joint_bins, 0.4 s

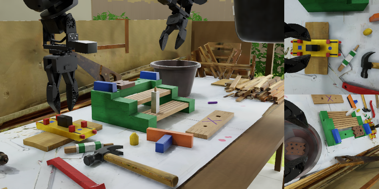R joints -63 -58 62 -88 -22 38 74, 496 -279 212, 1 49 -87, 95 -26 -14, 81. L joints -90 39 -117 -53 -46 -61 -25, 488 336 85, -1 -1 -100, -1 100 -1, 40. Camera -233 945 351, 56 -79 -23, -81 -58 0

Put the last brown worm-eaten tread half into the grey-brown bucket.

120 125 130 124 123 131 134 227 128 128 128 128 128 128 128 113
